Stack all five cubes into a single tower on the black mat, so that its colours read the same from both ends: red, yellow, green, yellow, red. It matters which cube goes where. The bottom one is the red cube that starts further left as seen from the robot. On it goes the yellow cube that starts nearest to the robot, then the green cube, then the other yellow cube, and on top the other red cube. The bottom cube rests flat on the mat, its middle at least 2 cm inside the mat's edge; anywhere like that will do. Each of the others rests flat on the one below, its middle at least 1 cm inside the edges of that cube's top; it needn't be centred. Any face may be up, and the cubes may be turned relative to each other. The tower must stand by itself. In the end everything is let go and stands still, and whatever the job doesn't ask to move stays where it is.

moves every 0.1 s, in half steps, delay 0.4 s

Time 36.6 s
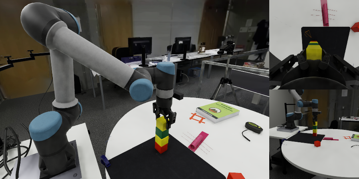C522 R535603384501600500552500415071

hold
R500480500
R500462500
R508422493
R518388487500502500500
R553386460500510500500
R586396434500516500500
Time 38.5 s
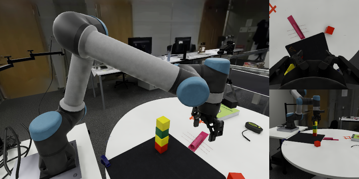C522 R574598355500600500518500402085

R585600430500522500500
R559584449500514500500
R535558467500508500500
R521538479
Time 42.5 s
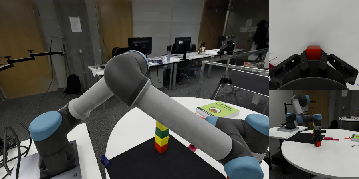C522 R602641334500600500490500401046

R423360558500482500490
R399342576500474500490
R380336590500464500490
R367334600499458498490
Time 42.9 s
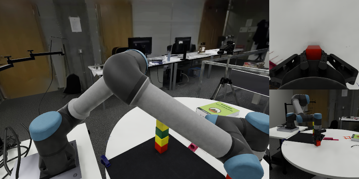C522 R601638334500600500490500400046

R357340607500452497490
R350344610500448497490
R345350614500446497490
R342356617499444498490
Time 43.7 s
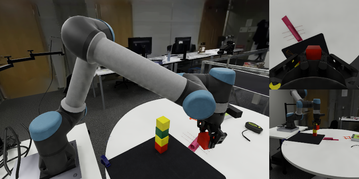C522 R573602356499600500520500402046

R353444605502468499490
R372480591500474497490
R410510564500484497490
R443530541500490497490
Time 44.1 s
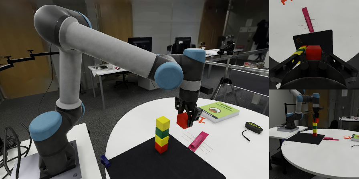C522 R554587371499600500541500409046

R469526522
R485518510
R493508504
hold
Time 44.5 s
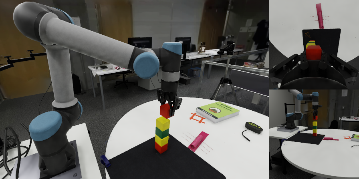C522 R538584382499600500551500414046

hold
R500496500
R501496502
hold
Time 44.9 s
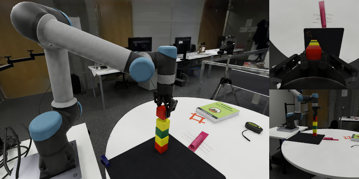C522 R535587384499600500552500415046

hold
hold
hold
hold
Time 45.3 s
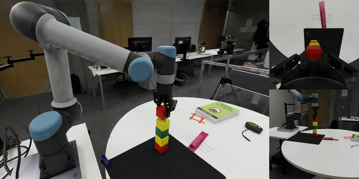C522 R535587384500600500552500415046

R502508499
R502518499
R502524499
R500530497
R499528498
R499524498
R499518498
R499514498
R499510498500500503539
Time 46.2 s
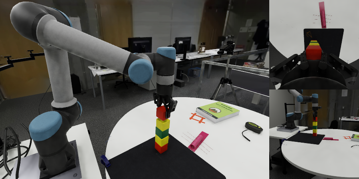C522 R535588384501600500552500415046

R499508498500500503539
R499508498500500503539
R499504498500500503539
R499502498498500501537
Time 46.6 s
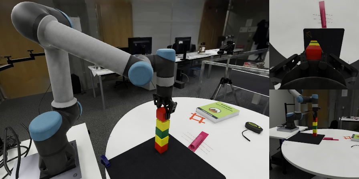C522 R535590384501600500552500415046

R499500498500500500522
R502498499500500500507
hold
hold
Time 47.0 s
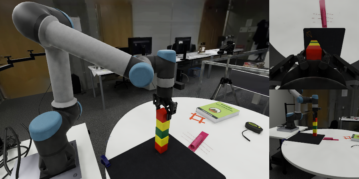C522 R535591384500600500552500415071

hold
R500482500
R500466500
R500426500
R500388500
R500370500
R500360500
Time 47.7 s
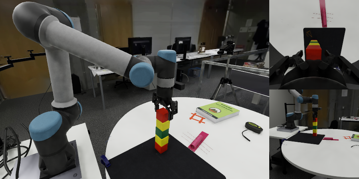C522 R535591384499600500552500415085

R500380500
R498402501
R498432501
R498458501
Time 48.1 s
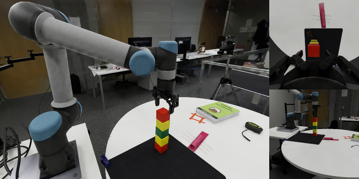C522 R535580384499600500552501415085

R498474501
R498486501
R498490501
R498492501
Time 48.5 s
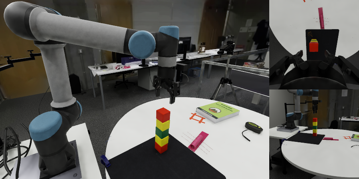C522 R535568384499600500552501415085

R500494500
R500496500
hold
hold
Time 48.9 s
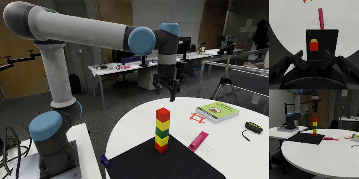C522 R535566384499600500552501415085

hold
hold
hold
hold
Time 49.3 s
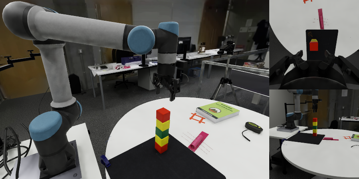C522 R535566384500600500552500415085

hold
hold
hold
hold
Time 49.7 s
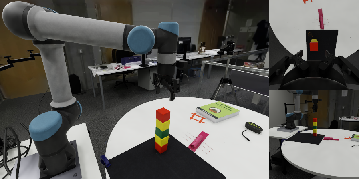C522 R535566384500600500552500415085

hold
hold
hold
hold
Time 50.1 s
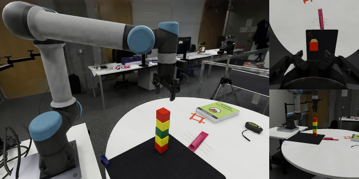C522 R535566384500600500552500415085

hold
hold
hold
hold
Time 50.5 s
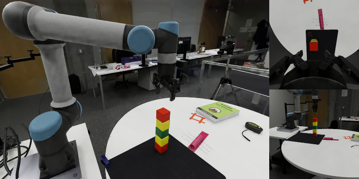C522 R535566384500600500552500415085

done
